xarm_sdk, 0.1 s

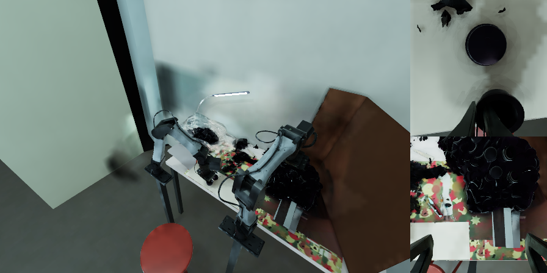R 279 -351 326, 49 1 -87, 1 -100 -1, 98. L 150 9 30, 18 -4 -98, -14 -99 2, 10. Camera -382 -388 881, 63 49 -61, 62 -79 0
right.set_servo_cartesian([278.7, -350.7, 325.7, -179.3, -29.6, 0.1])
right.set_gripper_position(850)
left.set_servo_cartesian([150.4, 8.7, 30.0, 179.1, -10.4, -7.6])
left.set_gripper_position(83)

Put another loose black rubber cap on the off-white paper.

right.set_servo_cartesian([278.8, -350.6, 325.8, -179.3, -29.6, 0.1])
left.set_servo_cartesian([151.6, 10.9, 30.5, 180.6, -11.7, -7.9])
left.set_gripper_position(37)
